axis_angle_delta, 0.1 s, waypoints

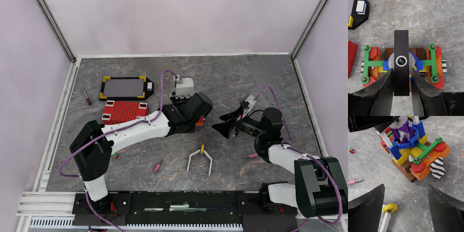R 279 -139 141, 53 84 -12, 77 -53 -34, 59. L 336 4 171, 88 8 -47, 8 -100 -1, 21. Camera -172 6 956, 50 3 -86, 1 -100 -3

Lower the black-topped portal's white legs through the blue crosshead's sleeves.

right position: 0.0 0.0 0.0; rotation: 0.48 0.84 0.26 0.4; gripper: 6.0
left position: 0.3 0.2 -1.2; rotation: 0.49 -0.59 0.64 0.9; gripper: 0.9
